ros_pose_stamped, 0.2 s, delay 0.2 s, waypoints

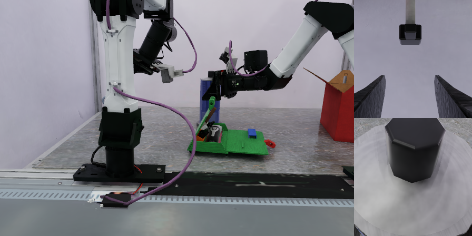R 433 70 121, 56 81 -15, 82 -57 0, 76. L 298 355 208, 11 49 -86, -98 21 -1, 43. Camera -551 157 300, 96 4 -26, 4 -100 0
right_pose: {position: {x: 0.4327, y: 0.0704, z: 0.1212}, orientation: {x: -0.672, y: -0.352, z: -0.577, w: 0.304}}
right_gripper: {position: 0.0760}
left_pose: {position: {x: 0.2978, y: 0.3554, z: 0.2076}, orientation: {x: -0.606, y: 0.751, z: 0.161, w: 0.205}}
left_gripper: {position: 0.0432}

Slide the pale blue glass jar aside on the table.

right_pose: {position: {x: 0.4310, y: -0.0053, z: 0.1424}, orientation: {x: -0.669, y: -0.333, z: -0.596, w: 0.295}}
right_gripper: {position: 0.0345}
left_pose: {position: {x: 0.2977, y: 0.3557, z: 0.2072}, orientation: {x: -0.605, y: 0.753, z: 0.160, w: 0.204}}
left_gripper: {position: 0.0438}
